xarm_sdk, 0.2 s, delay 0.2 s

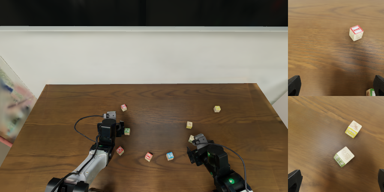R 238 -199 106, 82 12 -57, 32 -91 27, 87. L 358 231 121, 85 10 -52, 8 -100 -5, 81. Camera -56 71 840, 64 -1 -77, -1 -100 1
right.set_servo_cartesian([238.0, -198.8, 106.1, 154.8, -51.3, 39.4])
right.set_gripper_position(811)
left.set_servo_cartesian([358.5, 230.5, 121.1, -174.1, -58.6, -0.6])
left.set_gripper_position(758)

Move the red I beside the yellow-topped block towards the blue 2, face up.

right.set_servo_cartesian([242.6, -178.8, 119.1, 150.5, -42.1, 49.9])
right.set_gripper_position(800)
left.set_servo_cartesian([429.2, 217.1, 117.1, -181.9, -49.6, 13.9])
left.set_gripper_position(752)
